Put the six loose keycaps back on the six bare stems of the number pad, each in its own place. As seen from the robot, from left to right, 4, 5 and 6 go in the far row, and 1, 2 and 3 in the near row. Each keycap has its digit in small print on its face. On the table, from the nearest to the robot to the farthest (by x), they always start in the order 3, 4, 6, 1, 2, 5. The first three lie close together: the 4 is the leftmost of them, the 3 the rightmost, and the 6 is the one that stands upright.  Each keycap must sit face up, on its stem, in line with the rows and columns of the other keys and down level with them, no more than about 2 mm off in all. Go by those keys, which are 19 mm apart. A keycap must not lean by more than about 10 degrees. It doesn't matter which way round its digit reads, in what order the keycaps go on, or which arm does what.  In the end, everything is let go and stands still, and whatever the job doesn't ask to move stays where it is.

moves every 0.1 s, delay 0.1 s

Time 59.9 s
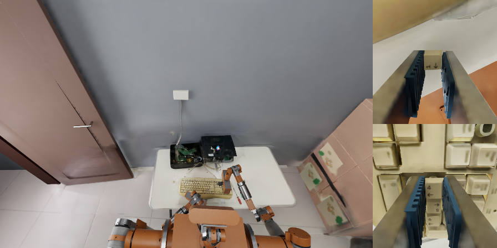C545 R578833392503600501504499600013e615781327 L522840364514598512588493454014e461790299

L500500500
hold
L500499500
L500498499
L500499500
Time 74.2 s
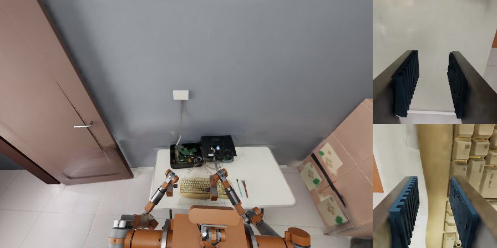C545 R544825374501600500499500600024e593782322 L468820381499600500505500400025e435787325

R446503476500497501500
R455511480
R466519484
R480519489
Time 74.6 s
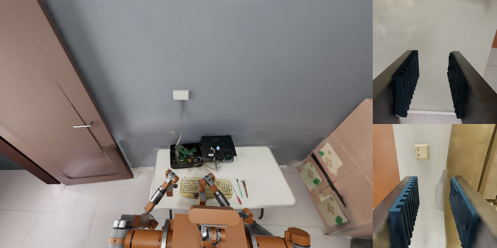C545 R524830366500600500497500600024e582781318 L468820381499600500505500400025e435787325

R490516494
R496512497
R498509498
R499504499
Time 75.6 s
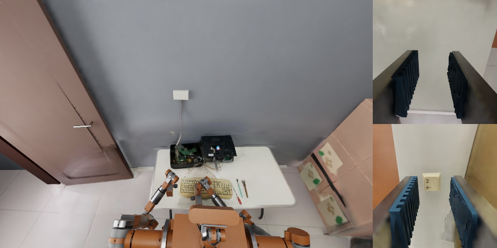C545 R521837364500600500497500600024e579781315 L468820381499600500505500400025e435787325

R500502499
R500503499
R501502500
R501503500
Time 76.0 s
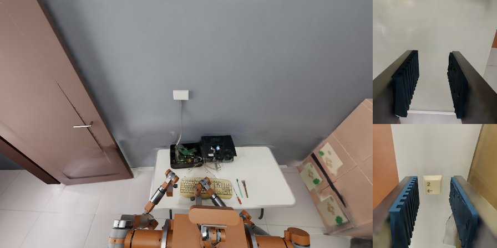C545 R521838364500600500496500600024e579781315 L468820381499600500505500400025e435787325

R500504500
R500503500
hold
R500502500
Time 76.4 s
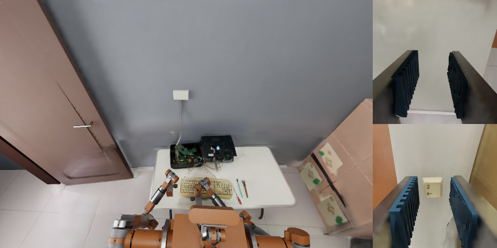C545 R521839364500600500497500600024e579782315 L468820381499600500505500400025e435787325

R500502500500499500495
R500500500500499500495
R500500500500500500491
R500500500500500500491
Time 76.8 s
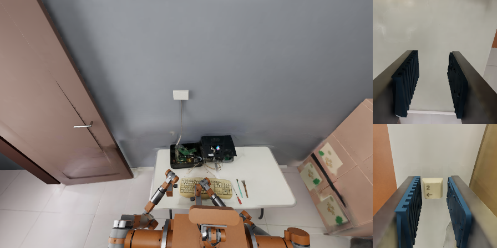C545 R521839364500600500496500600016e579782315 L468820381499600500505500400025e435787325

R500500500500500500492
R500500500500500500494
R500500500500500500494
R500500500500500500495
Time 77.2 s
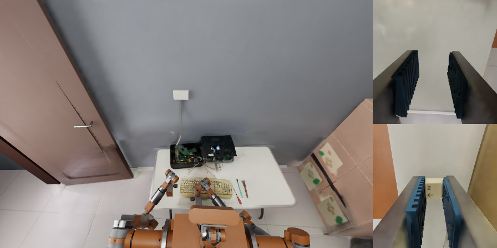C545 R521839364500600500496500600013e579782315 L468820381499600500505500400025e435787325

R500500500500500500505
hold
hold
hold
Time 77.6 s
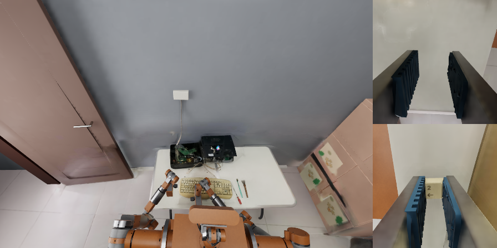C545 R521839364500600500496500600013e580782315 L468820381499600500505500400025e435787325

hold
R501487500
R502475501
R520470509
R537467517501502500500
R550481524501503499500
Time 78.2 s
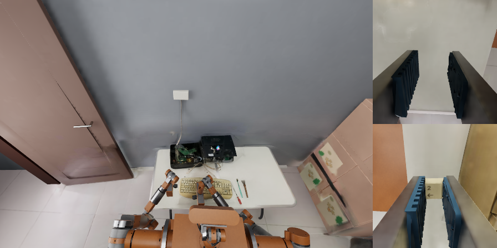C545 R530828366501600500497500600013e584782318 L468820381499600500505500400025e435787325

R555494526501503499500
R559499526501503499500
R559501525501503499500
R559501526501504499500
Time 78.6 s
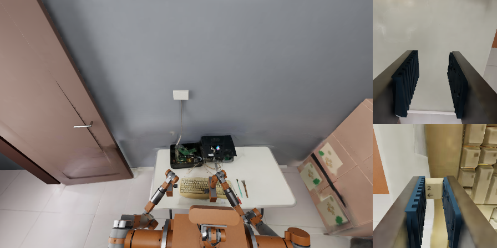C545 R554826376502600501501499600013e600783322 L468820381499600500505500400025e435787325

R559500525501503500500
R552501522
R545503519501502499500
R530509511
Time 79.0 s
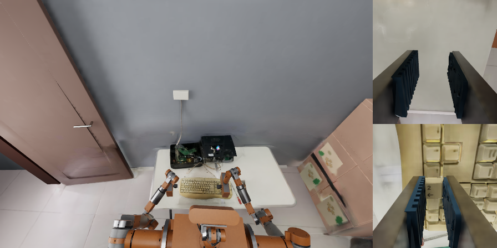C545 R577827384502600502504498600013e614783323 L468820381499600500505500400025e435787325

R517514505
R509512501
R506509500
R503504500
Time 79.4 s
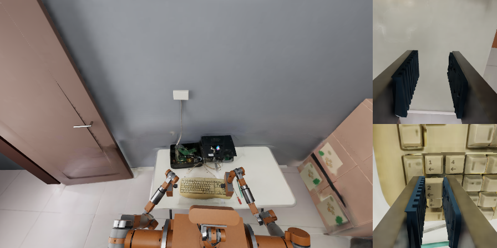C545 R582831386503600503505497600013e618783322 L468820381499600500505500400025e435787325

hold
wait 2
R500502500
R501503501
R501503501
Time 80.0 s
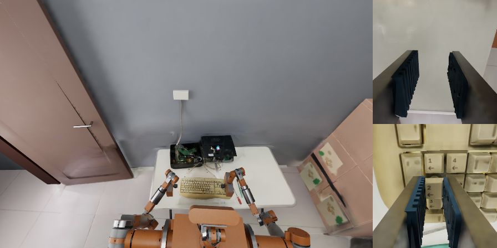C545 R582832386502600503505497600013e619784322 L468820381499600500505500400025e435787325

R501503500
R501503500
hold
hold
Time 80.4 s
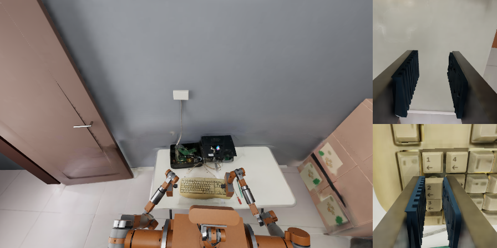C545 R582833386502600503505497600013e619784321 L468820381499600500505500400025e435787325

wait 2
R500501500
R500502500
R500502500
R500502500
R500502500
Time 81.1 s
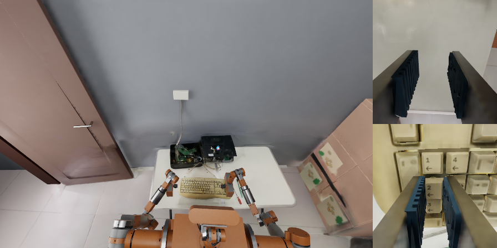C545 R582834387502600503505497600013e619784321 L468820381499600500505500400025e435787325

R500502500
hold
hold
hold
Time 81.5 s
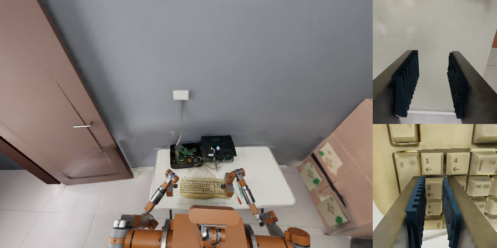C545 R582834387502600503505497600013e619784321 L468820381499600500505500400025e435787325

hold
R500500499500500500514
R500500500500500500506
hold
hold
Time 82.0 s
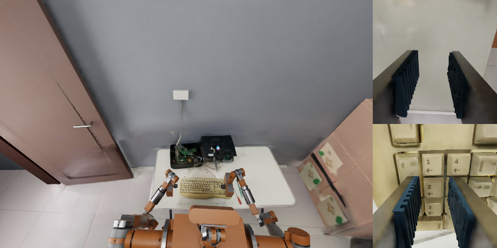C545 R582834387502600503505497600019e619784321 L468820381499600500505500400025e435787325

hold
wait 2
R500496499
R500492499
R500494500500500500488
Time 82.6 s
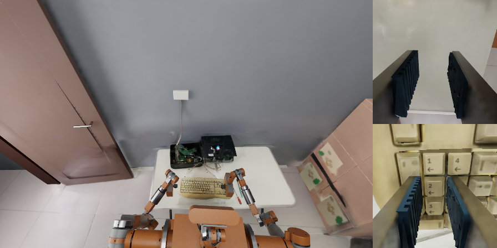C545 R582833386502600502504498600019e619784321 L468820381499600500505500400025e435787325

R500498501500500500488
hold
hold
hold
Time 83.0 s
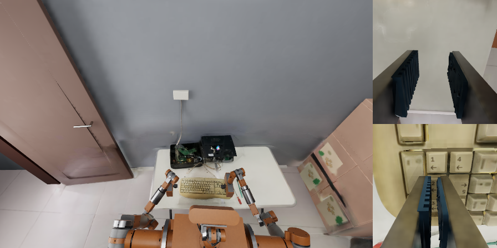C545 R582833386502600502504498600004e619784321 L468820381499600500505500400025e435787325

hold
R500502500
R500505500
R500505500
R500504500
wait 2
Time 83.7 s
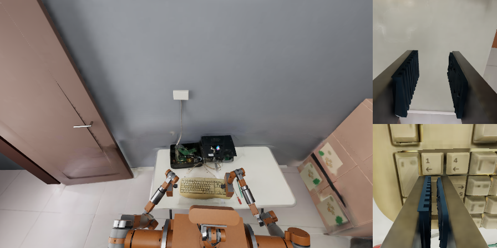C545 R582834386502600503505497600004e619784321 L468820381499600500505500400025e435787325

R500490500500500500509
R500481500500500500509
R502477503499500501540
R505473507498501502540
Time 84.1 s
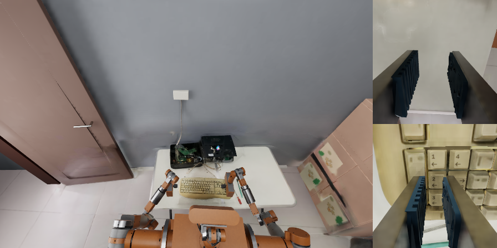C545 R583828386502600501505499600023e619783323 L468820381499600500505500400025e435787325

R504478508499501501540
R503485507500500500530
R502490504500500501518
R502492503500500501505
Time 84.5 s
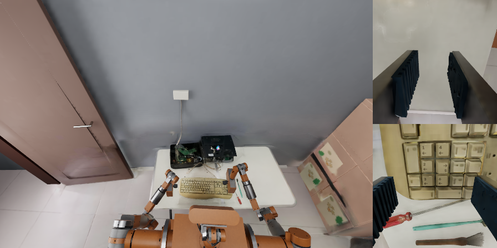C545 R584821388500600500505500600065e619780328 L468820381499600500505500400025e435787325

R501496502
hold
hold
hold
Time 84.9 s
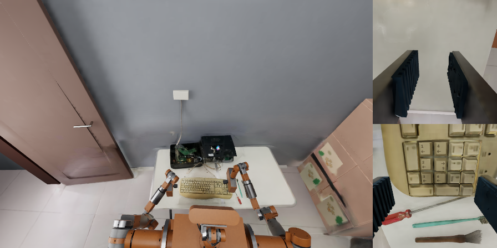C545 R585820389500600500505500600065e620780328 L468820381499600500505500400025e435787325

hold
hold
hold
hold
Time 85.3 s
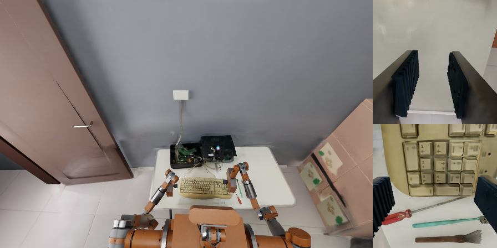C545 R585820389500600500505500600065e620780328 L468820381499600500505500400025e435787325

hold
hold
hold
hold
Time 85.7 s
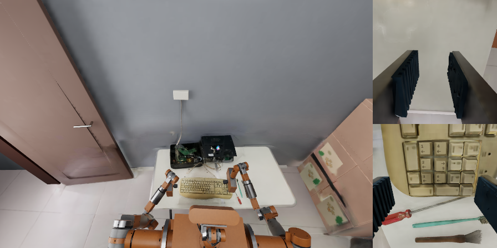C545 R585820389500600500505500600065e620780328 L468820381499600500505500400025e435787325

hold
hold
hold
hold
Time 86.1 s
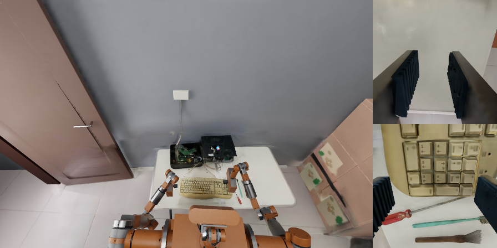C545 R585820389500600500505500600065e620780328 L468820381499600500505500400025e435787325

done
